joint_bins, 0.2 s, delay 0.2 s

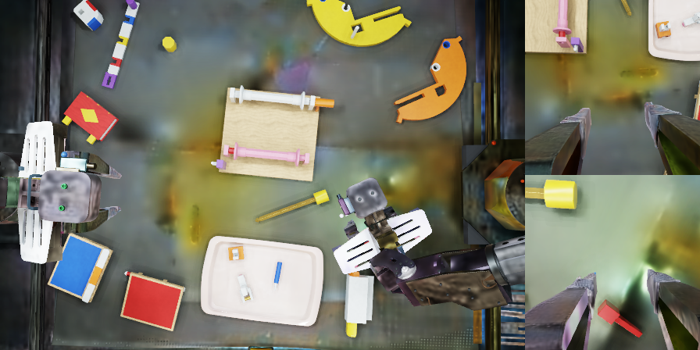R joints 23 -2 37 -24 60 100, -49 -176 74, 33 9 -94, 45 -89 7, 33. L joints -3 -37 28 1 65 -3, -6 194 286, -1 -54 -84, -100 2 0, 35. Camera -6 -4 846, 4 1 -100, 1 -100 -1

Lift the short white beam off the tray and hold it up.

137 136 116 153 127 159 139 128 128 128 128 128 128 147
